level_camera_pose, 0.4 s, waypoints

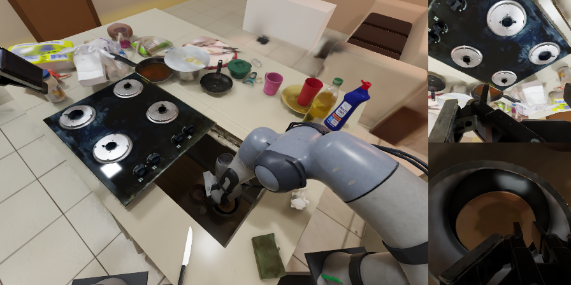R 103 1025 370, 5 99 -9, -18 10 98, 19. L -336 229 264, -8 86 51, -99 -2 -11, 88. Camera 1077, 4 81 58, 100 -5 0
R526756342505599491482510598019 L416557316492586551401498489088

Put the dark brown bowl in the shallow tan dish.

R523741344502600491492509599028
